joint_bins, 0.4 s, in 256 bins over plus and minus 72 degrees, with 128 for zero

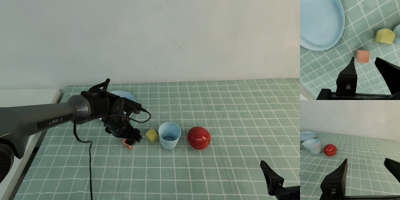R joints -1 0 1 6 26 -16, 168 -287 144, 92 3 -38, 7 -99 10, 100. L joints -29 102 -60 0 43 2, 303 133 55, 14 -9 -99, -53 -85 0, 57. Camera 10 33 570, 67 3 -75, 0 -100 -4

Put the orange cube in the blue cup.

128 128 128 128 128 128 255 128 132 129 128 123 127 143
